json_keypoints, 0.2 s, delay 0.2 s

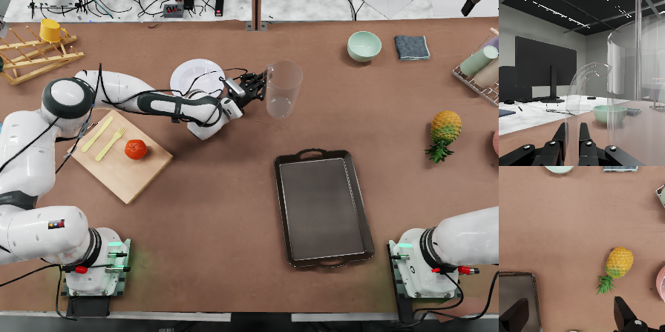R 520 -545 477, -10 1 -99, 8 -100 -2, 89. L 625 -37 113, 64 -76 13, -77 -64 0, 15. Camera -89 14 1026, 36 2 -93, 0 -100 -2
{"right": {"points": [532.4, -545.9, 596.8, 515.9, -490.1, 478.5, 524.7, -599.0, 476.4]}, "left": {"points": [548.8, 54.5, 98.1, 611.5, -48.3, 113.3, 638.7, -25.6, 113.2]}}

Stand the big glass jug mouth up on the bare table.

{"right": {"points": [532.4, -545.8, 596.9, 515.8, -490.1, 478.5, 524.7, -599.0, 476.4]}, "left": {"points": [548.1, 57.7, 99.8, 615.3, -41.4, 114.1, 632.9, -26.7, 114.2]}}
